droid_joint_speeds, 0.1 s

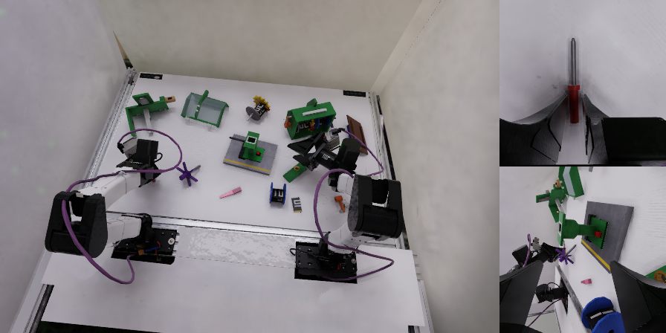R joints -5 91 30 39 -52 56, 343 -178 123, 62 75 -23, 8 -35 -93, 88. L joints -2 69 25 -17 -28 -40, 239 360 24, 46 46 -76, 72 -70 1, 21. Camera -161 -50 922, 47 3 -88, 10 -99 2

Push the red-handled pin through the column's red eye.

[0.00, 0.00, 0.00, 0.00, 0.00, 0.00, 0.00, -0.01, 0.00, 0.00, -0.01, -0.01, -0.01, 1.00]
